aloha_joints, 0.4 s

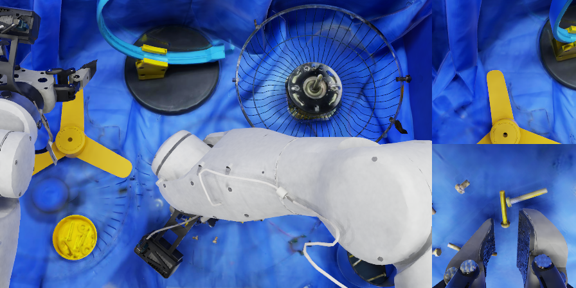R joints -169 103 123 -71 -34 -37 14, 350 37 16, -6 6 -100, 65 76 0, 17. L joints 69 -77 -84 -105 74 1 -62, 553 237 207, 79 -12 -61, -16 -99 -1, 120. Camera 186 4 1022, 27 -1 -96, -3 -100 0
[1.212, -1.338, -1.462, -1.831, 1.283, 0.014, -1.078, 1.00, -2.949, 1.803, 2.154, -1.243, -0.591, -0.646, 0.242, 0.14]

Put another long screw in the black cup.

[1.212, -1.338, -1.462, -1.831, 1.283, 0.014, -1.078, 1.00, -2.954, 1.822, 2.122, -1.228, -0.583, -0.633, 0.215, 0.00]
